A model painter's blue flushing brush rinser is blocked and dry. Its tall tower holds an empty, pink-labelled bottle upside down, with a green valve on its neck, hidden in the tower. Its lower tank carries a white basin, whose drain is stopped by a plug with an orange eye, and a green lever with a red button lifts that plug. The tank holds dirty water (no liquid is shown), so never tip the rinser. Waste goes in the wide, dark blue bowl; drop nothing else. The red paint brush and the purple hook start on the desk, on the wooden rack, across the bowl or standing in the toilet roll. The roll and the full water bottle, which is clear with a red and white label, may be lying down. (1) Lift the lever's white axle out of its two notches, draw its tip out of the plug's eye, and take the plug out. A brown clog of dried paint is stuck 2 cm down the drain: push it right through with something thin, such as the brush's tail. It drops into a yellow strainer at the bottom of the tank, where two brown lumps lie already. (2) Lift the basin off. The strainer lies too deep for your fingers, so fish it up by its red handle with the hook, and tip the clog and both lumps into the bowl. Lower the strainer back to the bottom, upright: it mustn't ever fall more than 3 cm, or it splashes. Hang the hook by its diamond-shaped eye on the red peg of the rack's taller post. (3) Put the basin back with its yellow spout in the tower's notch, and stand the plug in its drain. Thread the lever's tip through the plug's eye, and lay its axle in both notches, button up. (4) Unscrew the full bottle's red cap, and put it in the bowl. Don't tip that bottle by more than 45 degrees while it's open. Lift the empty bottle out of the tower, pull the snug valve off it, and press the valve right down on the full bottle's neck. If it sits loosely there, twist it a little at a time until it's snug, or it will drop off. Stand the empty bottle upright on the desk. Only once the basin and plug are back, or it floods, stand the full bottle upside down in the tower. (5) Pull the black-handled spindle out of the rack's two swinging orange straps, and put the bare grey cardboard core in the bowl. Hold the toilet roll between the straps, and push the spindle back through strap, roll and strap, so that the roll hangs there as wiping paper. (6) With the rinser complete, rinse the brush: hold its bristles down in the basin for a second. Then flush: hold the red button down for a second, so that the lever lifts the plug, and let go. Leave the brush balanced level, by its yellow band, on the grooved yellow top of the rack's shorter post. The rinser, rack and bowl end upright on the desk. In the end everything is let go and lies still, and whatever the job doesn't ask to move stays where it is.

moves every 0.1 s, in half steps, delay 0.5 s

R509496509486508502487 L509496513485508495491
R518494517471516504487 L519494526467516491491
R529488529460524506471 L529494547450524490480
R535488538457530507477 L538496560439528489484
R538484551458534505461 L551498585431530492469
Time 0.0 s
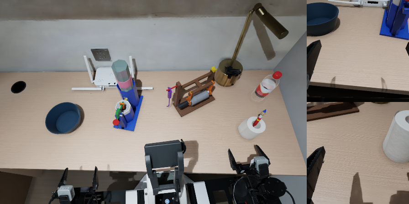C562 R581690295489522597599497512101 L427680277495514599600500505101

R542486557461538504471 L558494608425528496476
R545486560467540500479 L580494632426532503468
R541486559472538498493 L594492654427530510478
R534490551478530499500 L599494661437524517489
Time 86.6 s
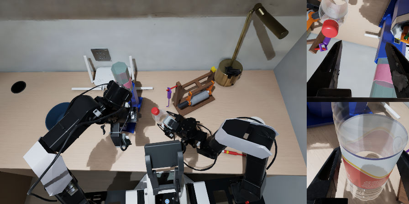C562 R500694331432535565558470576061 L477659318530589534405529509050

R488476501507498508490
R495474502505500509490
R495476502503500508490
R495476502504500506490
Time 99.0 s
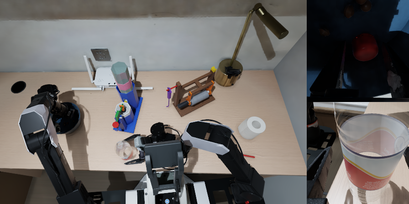C562 R461695292404515477477502597083 L383715347491597520405486528041

R513458568519536507500 L497478503
R501448580521544507500 L497486503
R491436591519552511500 L497492501
R485430594520556514500 L497492501
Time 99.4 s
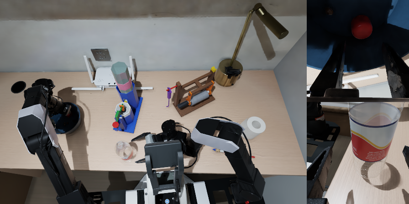C562 R473694295404515478478502598083 L384704347492598520405486528041

R483432594515556516500 L497494501
R480436590511554518500 L497492501
R480438590510554522500 L497494501
R482444586507554523500
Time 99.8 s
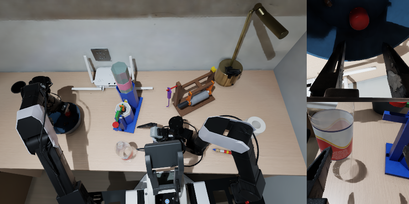C562 R475687309401514506505491599083 L384701347491597521405486528041

R484448577504548524500
R485452566503542526500
R487460556502536523500
R489468548501532522500
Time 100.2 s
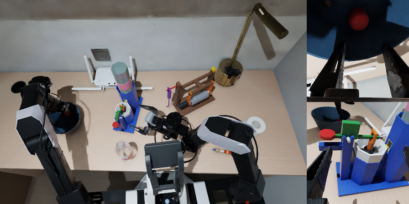C562 R473675330412502547546484587083 L383701347492597521405486528041

R493476534501524518500
R494482523502516514500
R497488512500508509500
R498492504
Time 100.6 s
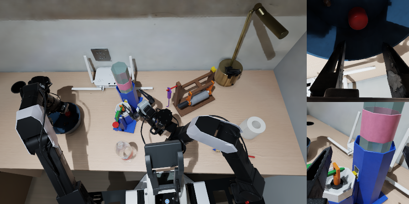C562 R471666345433489574575492566083 L383701347491597521405486528041

R500494500
R501494498
R502496501
R502496501
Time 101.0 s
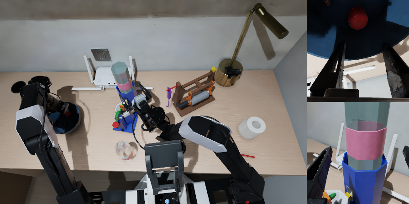C562 R469663352446483583584500554083 L383701347491597522405485528041

R502496501
hold
hold
R490506517
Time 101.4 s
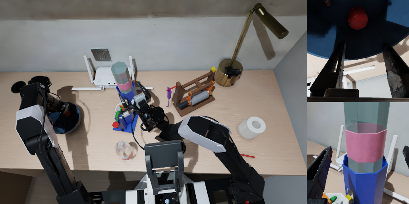C562 R469663352447482583584501554083 L383700347491597522405485528041

R480512533501500498500
R486514526
R488516525
R486510526
R488510521
R489512519
R488510516
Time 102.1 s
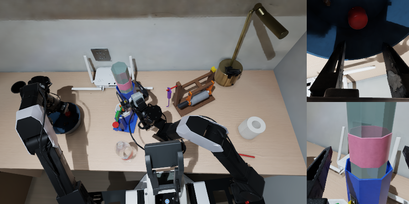C562 R467663354447482583584501554083 L383700347491597522405485528041

R491508515503498499500
R494508513
R494508513
R493508515
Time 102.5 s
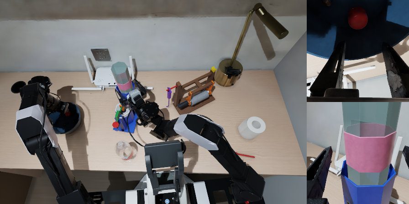C562 R464665358447482583584500554083 L383700347491597522405485528041

R491508514
R494508513
R497506507
R498504504
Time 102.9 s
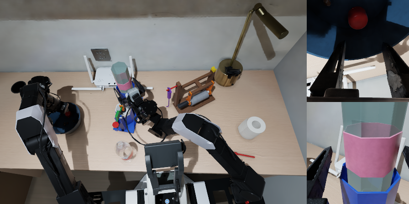C562 R463665361447481583584500554083 L383700347491597522405485528041

R499504502500500500461
R499504502500500500461
R500504500500500500475
R500504500501498498485
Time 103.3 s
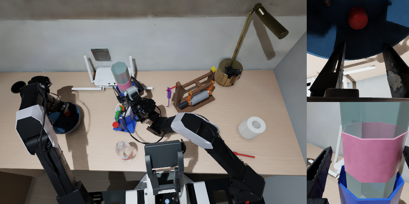C562 R461666363447481583584500554083 L383700347491597522405485528041

R500506500499498497485
R500504500500500500485
hold
hold
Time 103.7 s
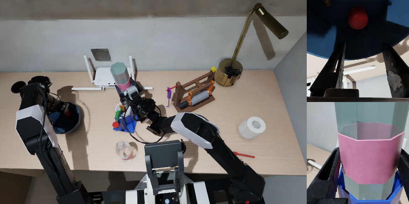C562 R461666363447481583584500554060 L383700347491597522405485528041

hold
hold
R500488500 L529474498506512492500
R501472498 L556448497515522483500
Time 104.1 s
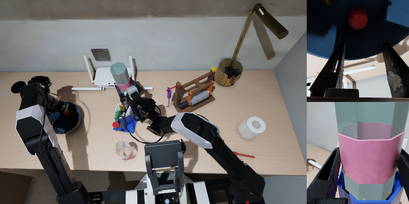C562 R461666363446481582584500555060 L383700347491597522405485528041

R501460498 L577416496524530476507
R501448498 L589400497532536473507
R504428500 L597390496539540474507
R509406500505502509490 L599388495540544475500
R509388500505502509490 L600386494544546476507
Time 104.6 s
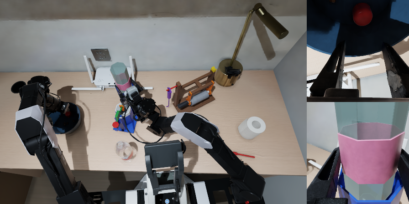C562 R461666363446481582584500555060 L386698347497597524406489533041

R508386497505502509490 L601388492546546477505
R508392497502500514490 L600390489549548476500
R509400495499500522490 L599392491550550477500
R512436497488502541490 L588406490546546482500
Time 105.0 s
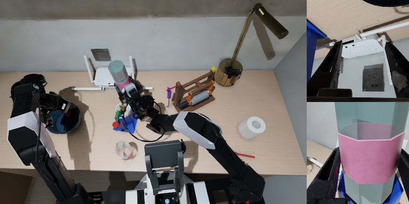C562 R461663364446486583584498555060 L404681347526587541417498556050

R512466497480502557490 L579418491545542483500
R513492495472500569490 L564436495538536485500
R513502495470500579490 L554452494530532488500
R514506493471500581490 L538472498519524491500
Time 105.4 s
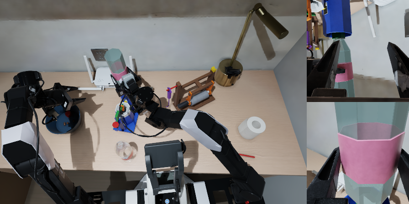C562 R461647364447484583584502554060 L424660346557564552439490579055

R515508492473498582490 L526484501513516495500
R519508493475498583490 L514498504505508498500
R519508493476498586490 L506502505
R517510492481496584490 L503504503
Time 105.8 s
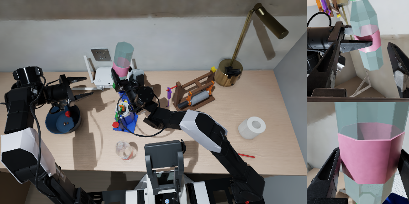C562 R464644364456479587574546549060 L438644344577541549461471587055

R515510492484494581490 L502504501
R515508492487496571490 L502504501
R514504493490496564490 L502504501
R512498492494496557490 L502504501
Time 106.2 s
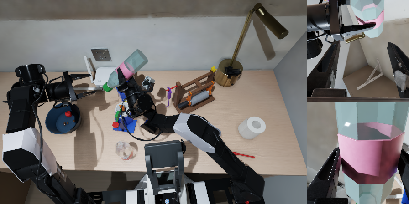C562 R467649364469477592533588533060 L442640344583534544468465588055

R511496494494496550490 L502502501
R507490494497498530490
R504484495501500512490
R504480495504500506490
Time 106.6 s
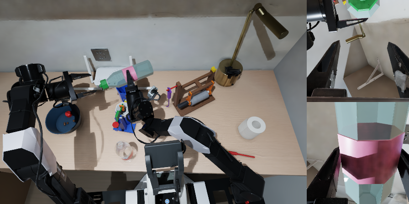C562 R469654363479475595481596521060 L442640344583534544468464588055

R505480498504500506490
R505482498
R503482497
R503484497
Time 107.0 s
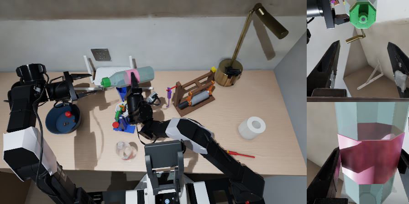C562 R471656362484475596457589516060 L442641344583534544468465588055

R503486499
R503490499
R503494499
hold
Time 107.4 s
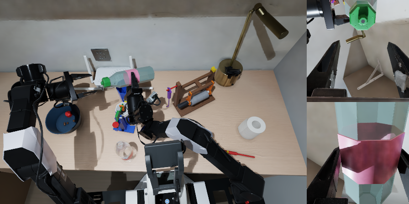C562 R471656362484475595456588516060 L443641344583534544468465588055

hold
hold
hold
hold
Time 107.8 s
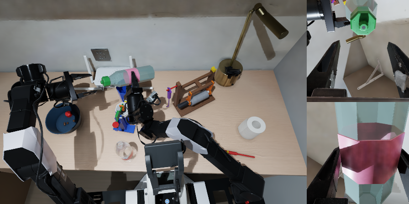C562 R471654362485474595455587517060 L443641344583534544468465588055

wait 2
L511514510497500497500
L519526516496502494500
L521528512495504496500
L522518510
L522512510
L521510507
L520506505
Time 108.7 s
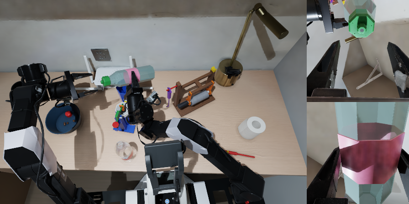C562 R471654362485473595455587517060 L444642345584533544468466588055

L512502503
L510502502
L511502505
L514504504
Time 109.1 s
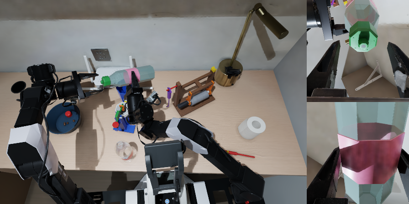C562 R471654362485473595455587517060 L447645348585533542468468589055

L514504504
L508502502
hold
L500500500500498500461
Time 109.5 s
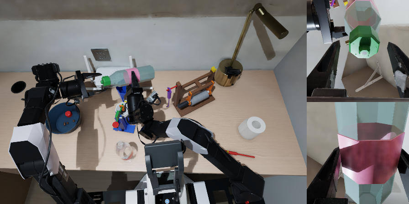C562 R471654362485473595455587517060 L450646349585533542468468589055

L498500499502498501461
L499500497502500501475
L501498498500500500480
L500500500500500500480
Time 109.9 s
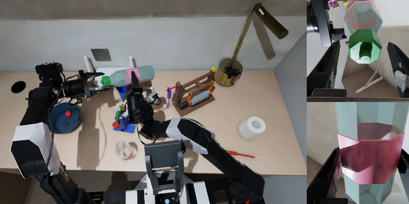C562 R471654362485473595455587517060 L452647349585533541469468589055

L500500500500500500480
hold
hold
hold
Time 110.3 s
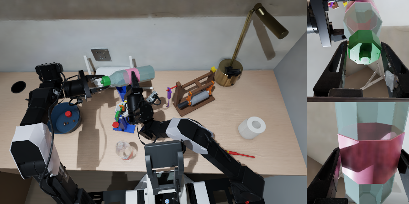C562 R471654362485473595454587517060 L452647350585533542468468589037

hold
L489494495
L480490491
L474490490
L469492495
R501504503 L468492494
R501504503 L469492495
L474494494
L477498498
L481500498
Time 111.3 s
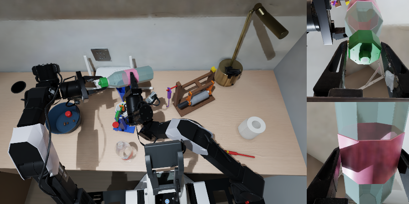C562 R470653360484473595454587517060 L449646347585533541469468590037

L481500498
L481498498
L481498498
L485500500
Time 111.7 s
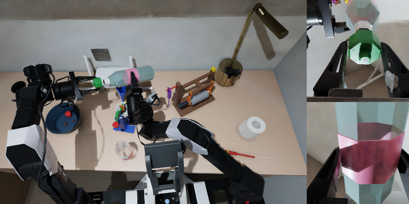C562 R471653361484473595454587517060 L445643345585533542469467589037

L490502502
L495502502
L497504503
L497504501
